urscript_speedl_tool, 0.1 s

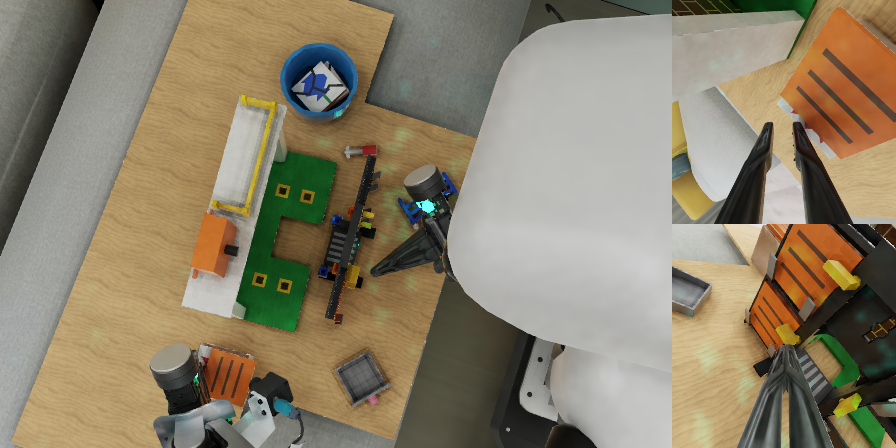R 55 870 110, -87 26 -42, -49 -48 72, 0. L -151 850 0, -18 79 59, 22 62 -76, 15. Camera 955, 0 98 18, 100 0 0

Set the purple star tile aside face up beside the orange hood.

speedl(in_tool([0.000, 0.000, 0.000, 0.00, 0.00, 0.00]), a=5) # right
rq_move(255) # right
speedl(in_tool([0.006, 0.000, -0.004, 0.02, -0.01, 0.02]), a=5) # left
rq_move(152) # left
